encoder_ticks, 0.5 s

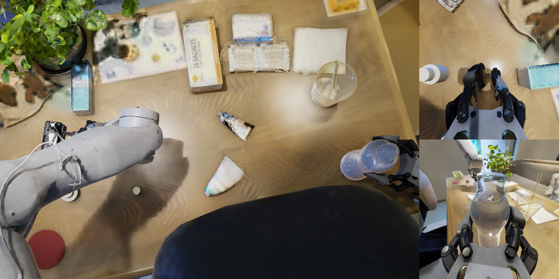R joints -123 -27 84 -78 -85 -35 -75, 225 -332 143, 50 87 0, 87 -50 0, 72. L joints 13 -75 36 -70 -137 28 79, 415 290 24, 22 68 -70, 95 -30 0, 14. Camera 187 20 1059, 16 -4 -99, -22 -97 0
645,1745,2999,1160,1075,1644,1196,72,2192,1198,2456,1247,487,2367,2952,14

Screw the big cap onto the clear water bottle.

645,1745,2999,1160,1075,1644,1196,65,2186,1166,2495,1272,465,2357,2951,3
